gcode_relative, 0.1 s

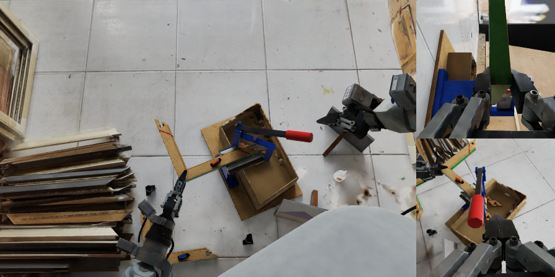R 304 -376 348, 51 41 -76, 62 -78 0, 0. L 409 -76 125, 64 -77 1, 0 1 100, 20. Camera 105 27 1190, 32 -18 -93, -50 -87 0

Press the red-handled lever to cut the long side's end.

T2 G91 G1 X-0.4 Y-6.7 Z-0.2 A0.0 B-0.1 C-0.1 S0.0
